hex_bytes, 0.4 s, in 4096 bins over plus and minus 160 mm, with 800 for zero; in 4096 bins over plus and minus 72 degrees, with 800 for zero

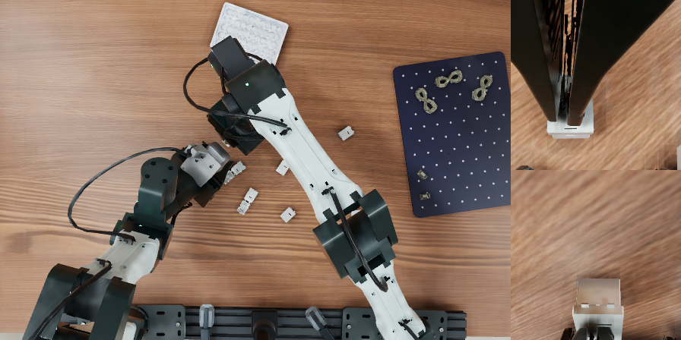R -60 866 61, -32 90 -28, 71 3 -71, 5. L -78 879 26, 57 62 54, 71 -6 -70, 38. Camera 894, -1 100 0, 100 1 0

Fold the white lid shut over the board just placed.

7DC78C6F27FE83F801F507B68197CD8077EE7FF972
